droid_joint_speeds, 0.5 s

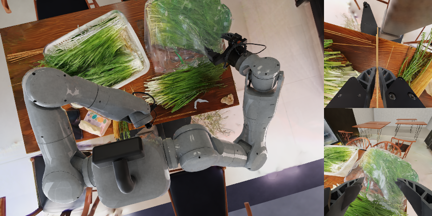R joints -127 -43 152 -122 36 53 52, 358 -403 268, 75 31 -58, 39 -92 1, 79. L joints 158 96 -143 -125 -35 35 -35, 152 -38 53, 0 1 -100, -26 96 1, 3. Camera 131 -125 1019, 2 -1 -100, -23 -97 0

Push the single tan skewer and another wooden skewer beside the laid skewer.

[0.00, 0.00, 0.00, 0.00, 0.00, 0.00, 0.00, 0.00, 0.01, -0.12, -0.13, -0.08, -0.18, 0.21, 0.02, 1.00]
